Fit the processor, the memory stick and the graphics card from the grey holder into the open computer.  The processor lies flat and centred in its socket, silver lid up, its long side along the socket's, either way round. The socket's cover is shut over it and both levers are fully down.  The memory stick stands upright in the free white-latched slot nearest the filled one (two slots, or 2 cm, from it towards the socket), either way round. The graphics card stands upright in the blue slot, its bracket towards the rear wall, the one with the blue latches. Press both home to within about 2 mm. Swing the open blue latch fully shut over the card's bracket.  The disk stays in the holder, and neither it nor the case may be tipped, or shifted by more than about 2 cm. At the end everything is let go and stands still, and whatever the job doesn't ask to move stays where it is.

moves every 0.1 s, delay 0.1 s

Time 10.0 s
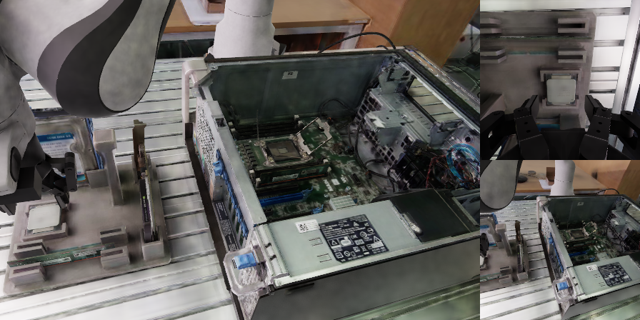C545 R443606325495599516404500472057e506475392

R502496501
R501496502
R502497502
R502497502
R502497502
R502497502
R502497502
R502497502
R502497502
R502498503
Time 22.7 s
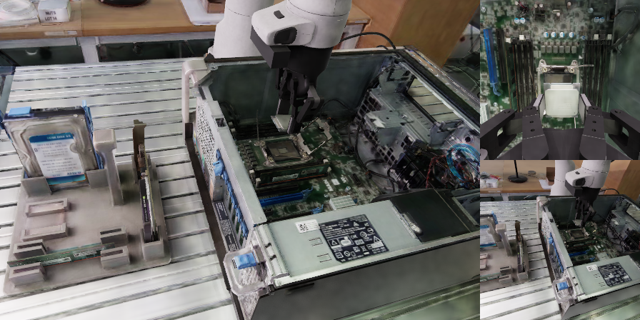C545 R536595373501600500470500595042e517446447

R502502495
R501500496
R500499497
hold
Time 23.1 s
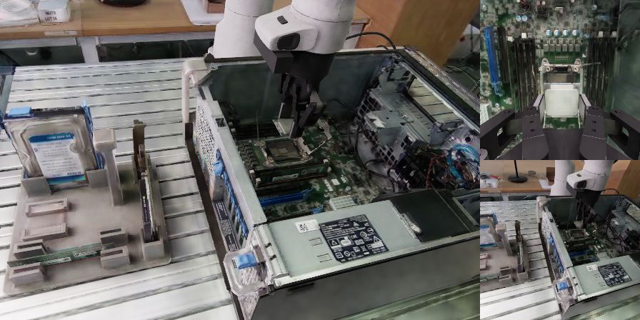C545 R537596371500600500471500596042e518447444

hold
R499499502
R499499502
R499499502
R499499502
R499499502
R499499502
R499499502
R499499502
R499499502
R499499502
R499499502
R499499502
R499499502
R499498501
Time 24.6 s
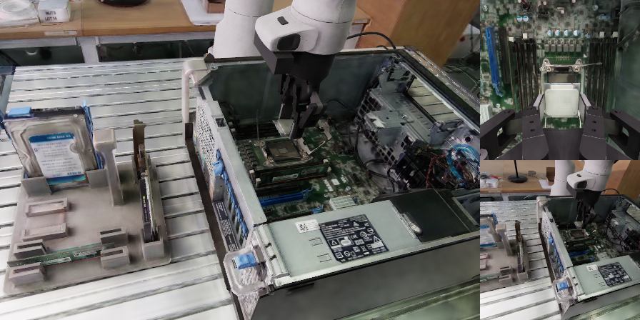C545 R537596371500600500471500596042e518447444

R499498500
R499498500
R500498500
R499508500502501501490
R499516499503501501490
R499520499504502501490
R499526498504501502490
R500528497504500502490
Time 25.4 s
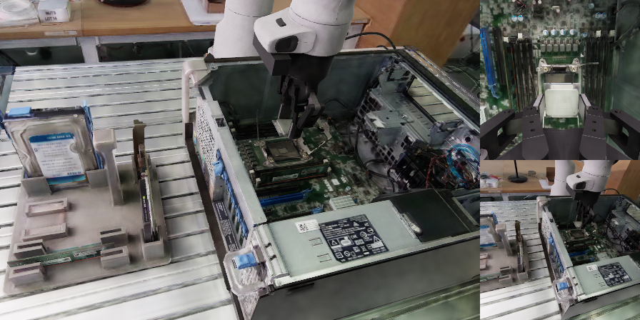C545 R537597372500600502473498596042e519447443

R501528494503500502490
R502524491
R503522490
R504521490
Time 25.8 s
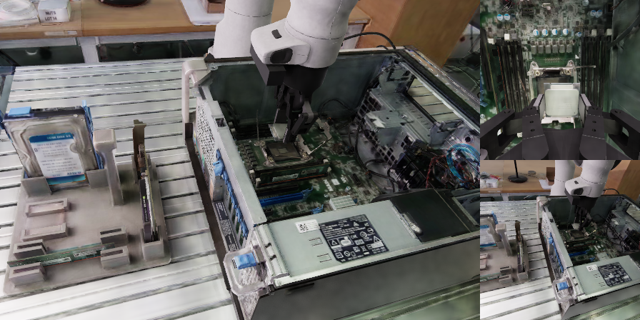C545 R536601374499600505474495597042e520448438

R504518491
R504518491
R504517492
R504516491
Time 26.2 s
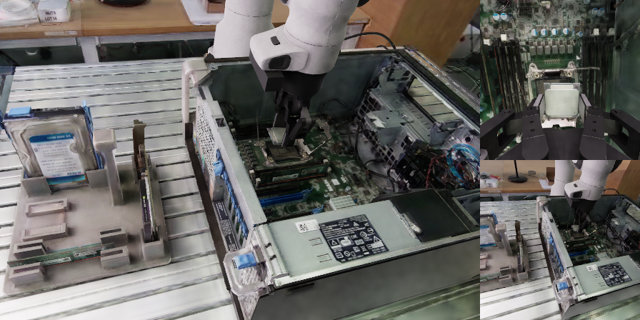C545 R536604374499600506475494597042e522448435

R504516491500497501490
R504516491500497501490
R504516491500497500490
R504515492500497500490
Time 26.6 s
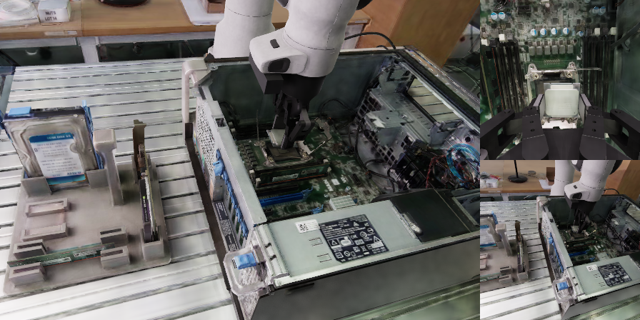C545 R536605374499600506476494597042e522449434

R504514492500497501490
R503513491499497501490
R504512491499497501490
R504512491499497501490
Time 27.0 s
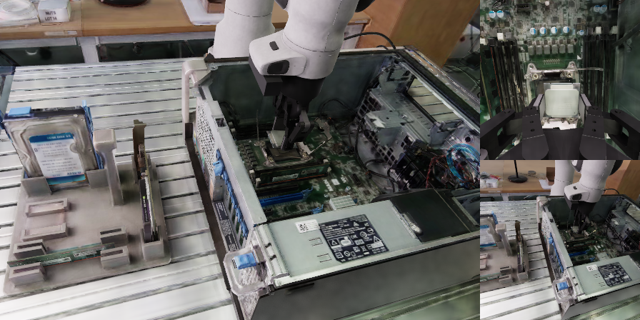C545 R536605373499600505475495597042e523449432

R503512494501497501490
R501511497
R499508500
R499505501
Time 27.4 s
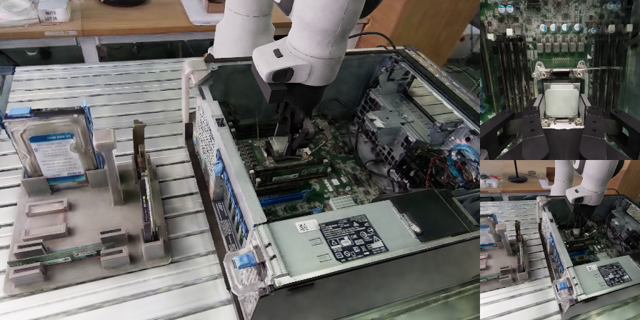C545 R537608371498600505473495596042e524450429

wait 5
R500499500
R501499500
hold
R502499501
R503499501
R503499501
R504499501
R505499501
R505499502
R505499502
R505499502
R505499502
R505499502
R505499502
R505499502
R505499502
R505499502
R505499501
R504499501
R503499501
R503499501
R502499501
R501499501
hold
R501499500
hold
R502499501
R503499501
R503499501
R504499501
R505499501
R505499502
R506499502
R507499502
R507499502
R507499502
R507499502
R507499502
R507499502
R507499502
R507499502
R507499502
R507499502
R507498503
R507497503
R507496504
R507496504
R507496504
R507496504
R507496504
R507496504
R507496504
R507496504
R507496504
R507496504
R507496504
R506496504
R506496504
R506496504
R506494505
R506493505
R505492506
R505491506
R504491507
R504490507
R504490507
R504490507
R504493506
R504495504
R504497503
R504499502
R504499502
R504499502
R504499502
R504499502
R504499502
R504499502
R504499502
R504499502
R504498503
R504496504
R504495505
R505493505
R505492506
R505490507
